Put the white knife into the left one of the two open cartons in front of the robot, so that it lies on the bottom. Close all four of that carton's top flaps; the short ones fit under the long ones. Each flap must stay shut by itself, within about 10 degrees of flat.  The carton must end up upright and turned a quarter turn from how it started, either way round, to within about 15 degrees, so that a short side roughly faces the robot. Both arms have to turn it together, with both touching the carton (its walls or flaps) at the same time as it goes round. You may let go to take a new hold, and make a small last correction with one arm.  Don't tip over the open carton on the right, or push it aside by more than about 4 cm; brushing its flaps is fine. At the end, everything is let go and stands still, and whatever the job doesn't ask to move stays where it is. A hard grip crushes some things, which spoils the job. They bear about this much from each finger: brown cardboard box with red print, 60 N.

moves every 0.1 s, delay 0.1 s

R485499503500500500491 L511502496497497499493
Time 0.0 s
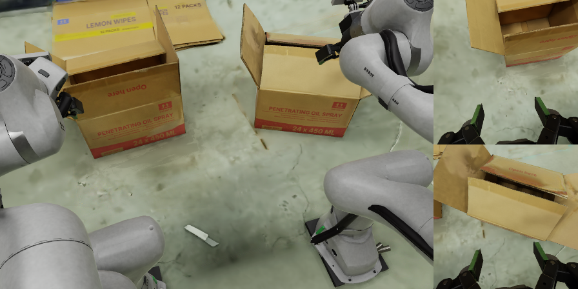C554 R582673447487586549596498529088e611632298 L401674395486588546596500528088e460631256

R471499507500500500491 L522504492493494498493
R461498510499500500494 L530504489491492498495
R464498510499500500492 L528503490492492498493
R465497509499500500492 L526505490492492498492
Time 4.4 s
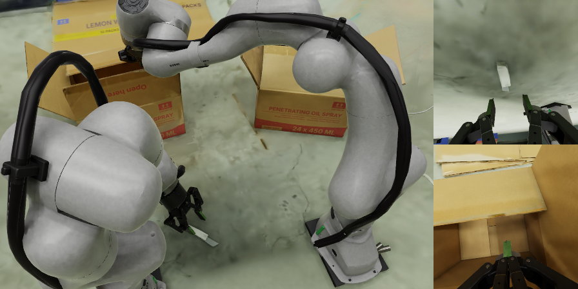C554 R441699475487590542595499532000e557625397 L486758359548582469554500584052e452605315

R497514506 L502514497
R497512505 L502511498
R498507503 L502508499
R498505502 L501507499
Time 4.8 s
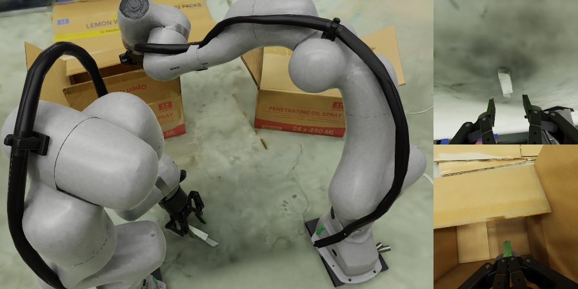C554 R440704477487590542595499532000e556627399 L486763358548582469554500584052e451605322

R497507502 L501507499
R497507503 L501507499
R497507503 L501507499
R498503502 L501504500
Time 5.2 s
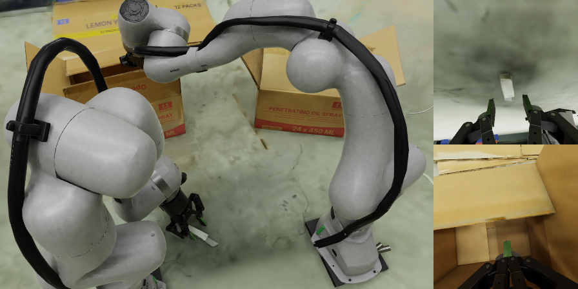C554 R440707478487590542595499532000e555628400 L486766357548582469554500584052e450606327

R499501501 L501502500
hold
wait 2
L501503500
L501506500
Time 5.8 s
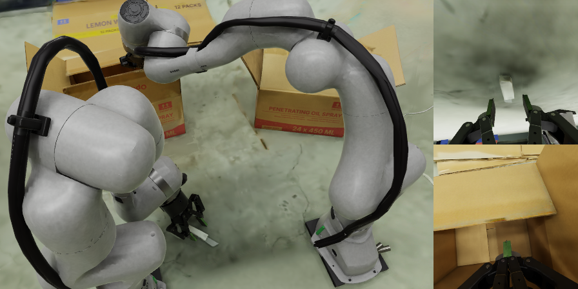C554 R440708478486590542595499532000e555628400 L486766357548582469554500584052e449606329

L501506501
L501505502
L500506502
L500505501
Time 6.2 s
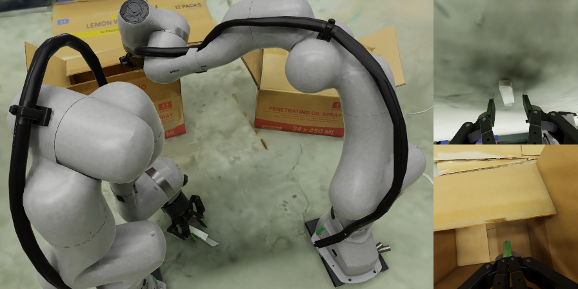C554 R440708478486590542595499532000e555628400 L487768358548582469554500584052e448607333

L500504501
L500501501
L500502500
L500503500
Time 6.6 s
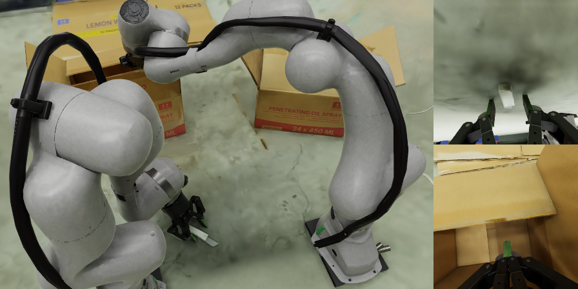C554 R440707478486590542595499532000e555628400 L487770358548582469554500584052e448608336

L500503500
L500503501
L500503501
L500503501
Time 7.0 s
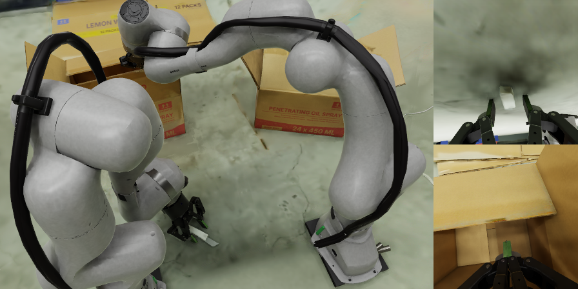C554 R440707478486590542595499532000e555628400 L487771358548582469554500584052e447608338

L500500500
hold
L500499500
L499498500
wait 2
